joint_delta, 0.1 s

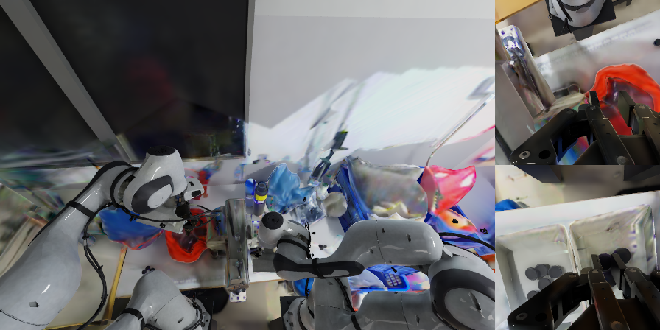R joints 78 -43 -52 -173 -42 130 65, 207 -72 121, -7 0 -100, 0 100 0, 18. L joints -44 -58 28 -145 16 79 -16, 231 239 367, -22 0 -98, 25 97 -6, 28. Camera -52 35 1065, 65 -3 -76, 0 -100 3

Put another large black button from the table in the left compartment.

R508508487501491509504513 L545422556412587536560499
